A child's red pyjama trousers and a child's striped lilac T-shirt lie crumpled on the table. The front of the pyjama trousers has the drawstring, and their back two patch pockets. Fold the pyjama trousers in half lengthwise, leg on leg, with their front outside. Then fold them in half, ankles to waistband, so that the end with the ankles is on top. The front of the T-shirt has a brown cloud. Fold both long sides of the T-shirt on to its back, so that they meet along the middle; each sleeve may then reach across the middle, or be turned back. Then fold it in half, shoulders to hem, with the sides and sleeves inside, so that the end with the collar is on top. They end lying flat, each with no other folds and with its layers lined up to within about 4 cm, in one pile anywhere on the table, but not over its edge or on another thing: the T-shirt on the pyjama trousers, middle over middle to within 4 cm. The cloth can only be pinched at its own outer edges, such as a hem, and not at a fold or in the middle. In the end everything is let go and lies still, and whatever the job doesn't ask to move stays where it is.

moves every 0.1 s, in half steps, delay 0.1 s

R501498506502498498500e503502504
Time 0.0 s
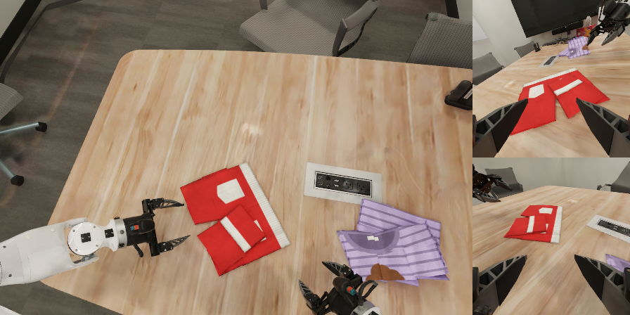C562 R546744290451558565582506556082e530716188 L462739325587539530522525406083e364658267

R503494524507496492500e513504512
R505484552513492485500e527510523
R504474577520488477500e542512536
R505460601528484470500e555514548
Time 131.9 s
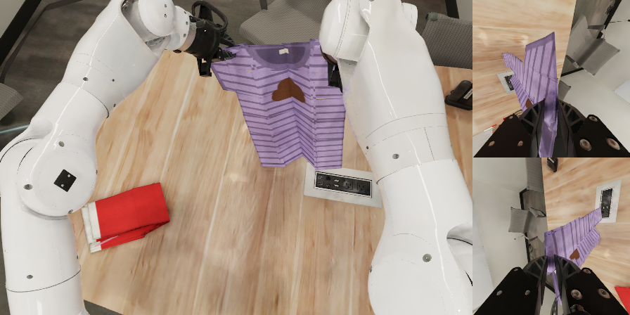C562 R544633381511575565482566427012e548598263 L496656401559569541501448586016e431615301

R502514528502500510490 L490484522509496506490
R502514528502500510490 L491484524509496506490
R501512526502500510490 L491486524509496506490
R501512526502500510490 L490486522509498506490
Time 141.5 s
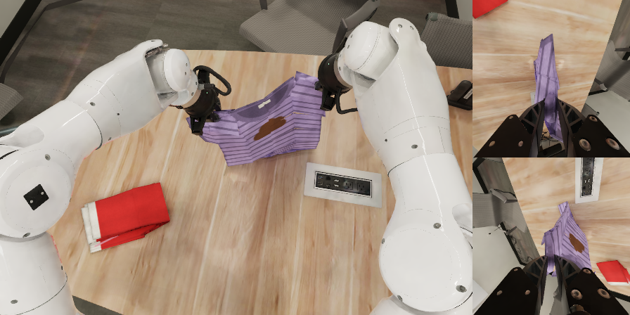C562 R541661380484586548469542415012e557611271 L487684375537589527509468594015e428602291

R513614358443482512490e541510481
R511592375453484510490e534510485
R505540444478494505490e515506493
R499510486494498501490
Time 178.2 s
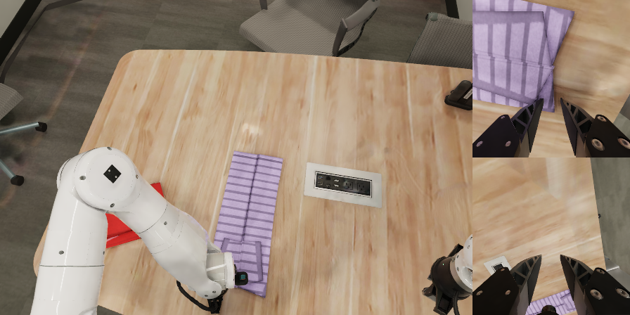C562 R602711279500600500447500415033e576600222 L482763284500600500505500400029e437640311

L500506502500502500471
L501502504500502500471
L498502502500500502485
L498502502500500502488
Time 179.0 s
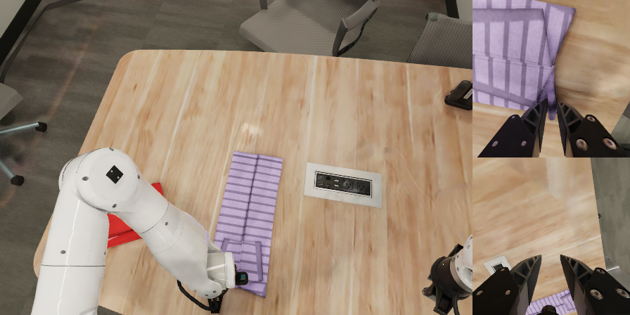C562 R602711279500600500447500415033e576600222 L482764284500600500504500400012e438640311

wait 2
L501458522494504511490
L502416547486506523490
L513414571495512513490
L508436568501516506490e505434476
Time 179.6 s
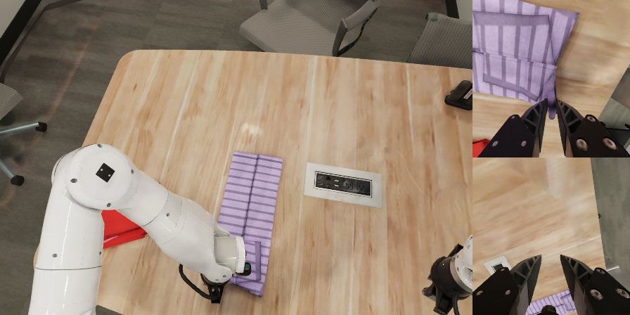C562 R602711279500600500447500415033e576600222 L481754289489599494500494400012e437633309

L498452560501516504490e511438475
L497456566503518504490
L494458567501516504490
L496458566501514504490e515452472
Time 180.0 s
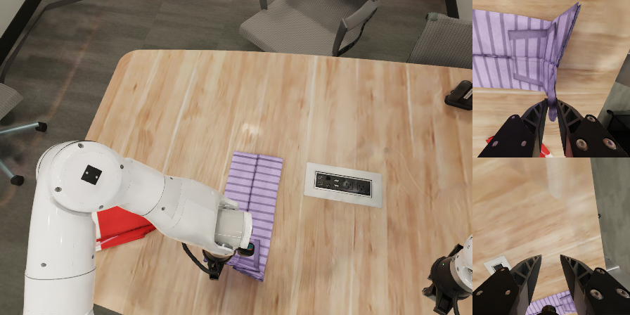C562 R602711279500600500447500415033e576600222 L481744301485599494487492401012e438622305

L496458566503512504490e529444465
L494456569505516505490
L494458567503516505490
L495458564501516504490
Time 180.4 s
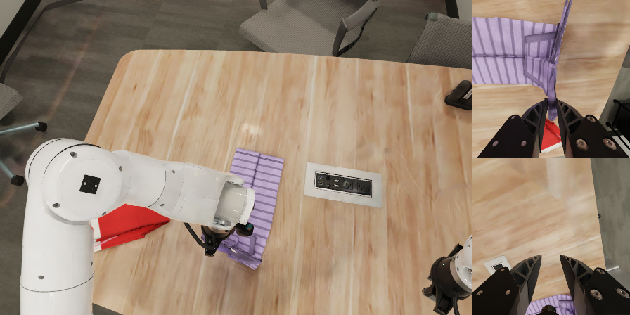C562 R602711279500600500447500415033e576600222 L479735314482598496476492403012e441614300

L495458564501514504490e523472475
L496458566503514504490e524476477
L494458569503516505490
L495458564501516504490
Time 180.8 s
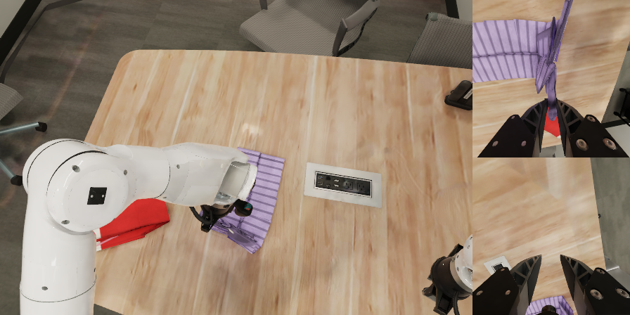C562 R602711279500600500447500415033e576600222 L478727326478598498465491407012e444610296

L495458564503516504490
L495458564503516504490
L495458564501516504490
L495456564501514504490
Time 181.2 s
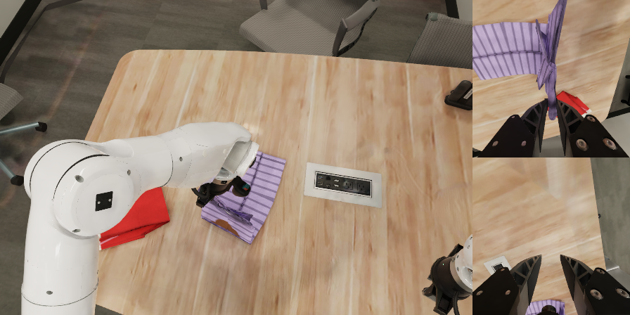C562 R602711279500600500447500415033e576600222 L477719338475597501454489412012e446609295

L495458564503514504490
L495460562503516504490
L494460560501516504490
L493458563501516504490
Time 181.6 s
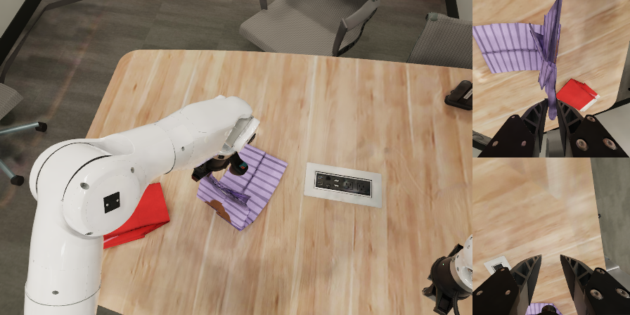C562 R602711279500600500447500415033e576600222 L475710351473596504445488417012e448610295

L484458561501518506490
L477458556501520506490
L459464539498520502490
L444468526498520500490
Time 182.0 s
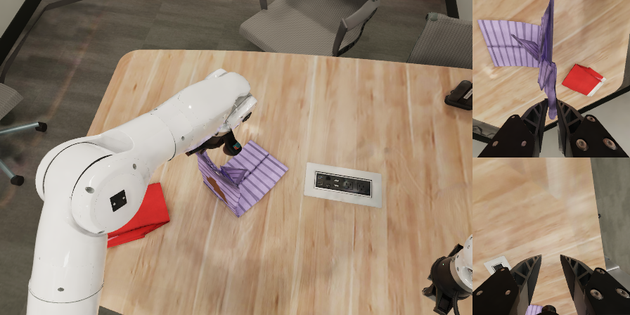C562 R602711279500600500447500415033e576600222 L472702361471595508434486426012e447611296

L432476508498516498490
L431486492498516498490
L427492483498514498490
L428492478498514498490
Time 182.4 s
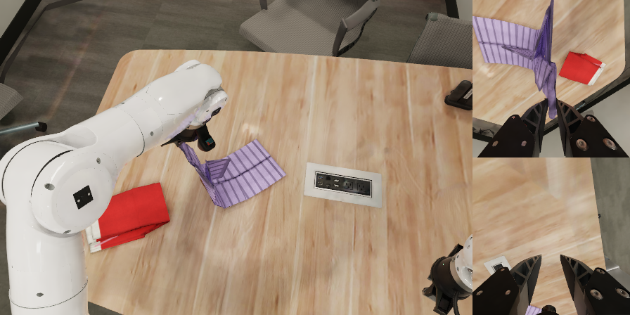C562 R602711279500600500447500415033e576600222 L459698363472595511425485436012e438606294

L428494478496514499490
L428494480496514499490
L428494480498514498490
L430492478497514496490
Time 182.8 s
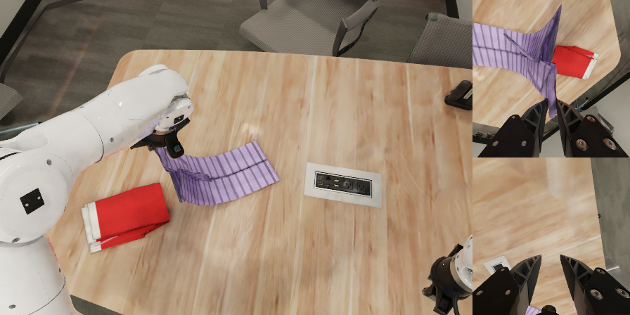C562 R602711279500600500447500415033e576600222 L444697359474596512418485444012e427600289

L430494478495514497490
L430494480498514498490
L459496488500508498490
L465496487498506498490
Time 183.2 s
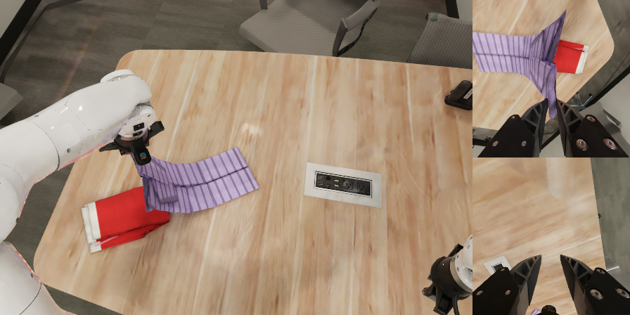C562 R602711279500600500447500415033e576600222 L431696355477596512413485453012e416597283

L459496488498508498490
L457496489498508498490
L476498493
L480498494500504500490
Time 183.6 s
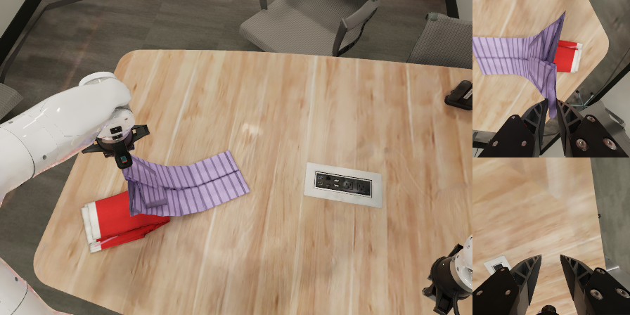C562 R602711279500600500447500415033e576600222 L423695353478597512411485458012e410597280

L478498494
L478498494500504498490
L483498495
L487498495500504500490
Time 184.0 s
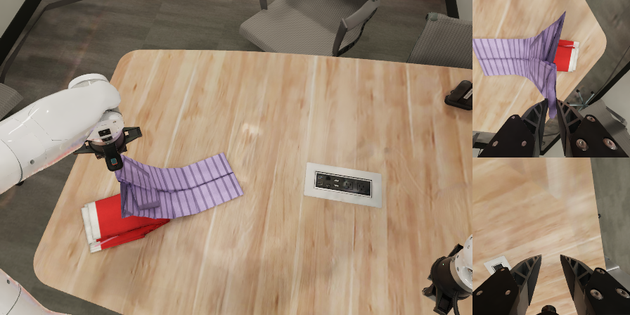C562 R602711279500600500447500415033e576600222 L420695352479597513409485460012e407597278

L489498496
L489498496498504500490
L487498497
L487498499
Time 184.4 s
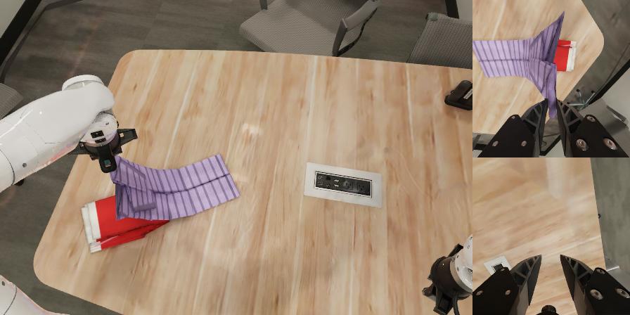C562 R602711279500600500447500415033e576600222 L417695351478597512409484463012e405597276

L492498500
hold
hold
hold
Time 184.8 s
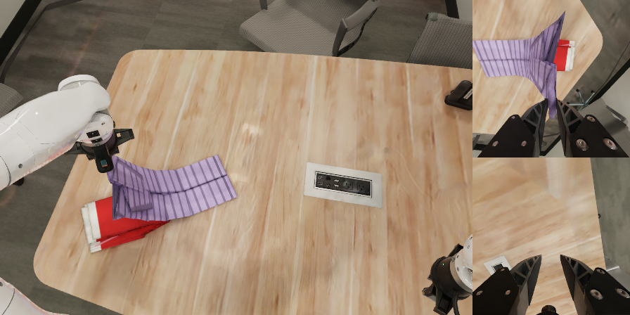C562 R602711279500600500447500415033e576600222 L416694351478597512409484463012e404597276

hold
hold
L474500485500496498490
L451500469500492498490
L437502462500488500490
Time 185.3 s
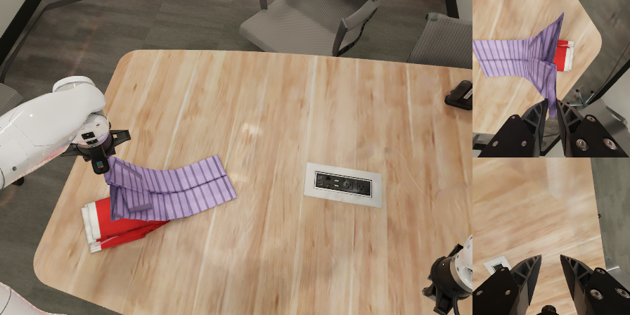C562 R602711279500600500447500415033e576600222 L413694349479597512409485461012e402597274

L437502464500488500490
L437504464500488500490
L437506464500488500490
L436508466500492500490
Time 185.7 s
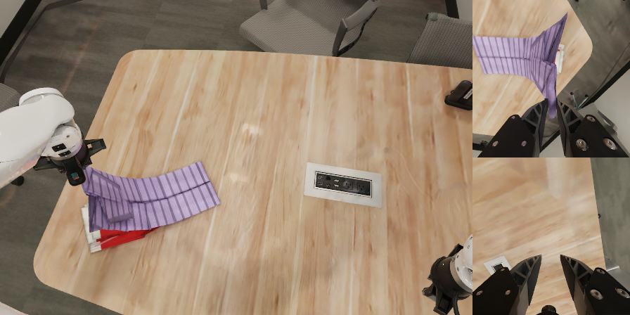C562 R602711279500600500447500415033e576600222 L400695342478597511412485454012e394597266

L436510468
L438514468
L438516468500496498490
L438516468
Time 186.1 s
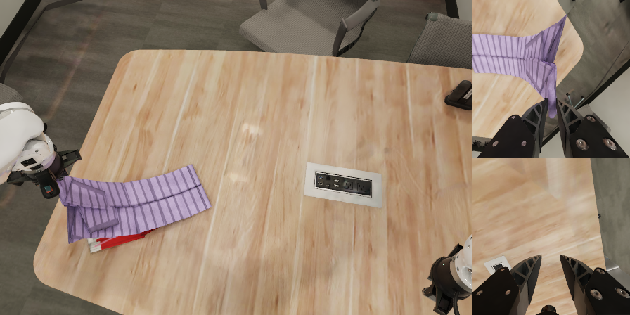C562 R602711279500600500447500415033e576600222 L387697336478597510413485452012e387599259

L437516470
L437518470e484508473
L437518470e486508474
L459510482
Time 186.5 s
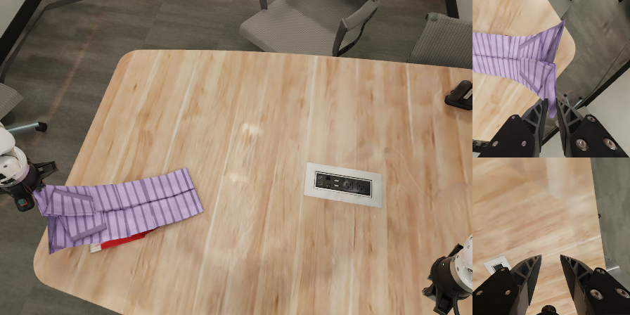C562 R602711279500600500447500415033e576600222 L374700330478597510414486452012e383602252

L466508485
L462508484
L459510482
L478506490
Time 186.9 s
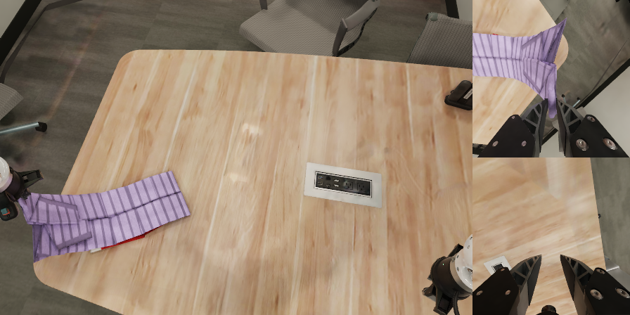C562 R602711279500600500447500415033e576600222 L366702326478597510414485451012e380603249

L480504494
L480504494
L478504492
L482502494500498500490
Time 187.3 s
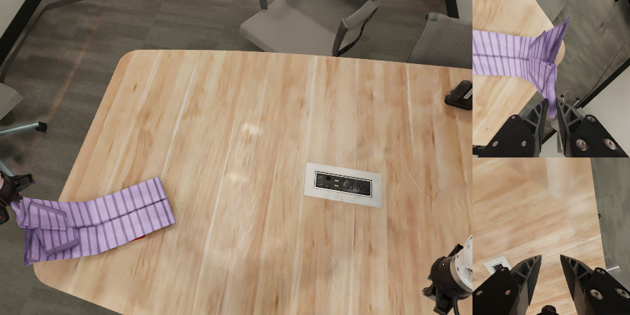C562 R602711279500600500447500415033e576600222 L362703324478597510414485451012e379604247

L485502495e505496503
L487502497e505494503
L484500493
L485500495
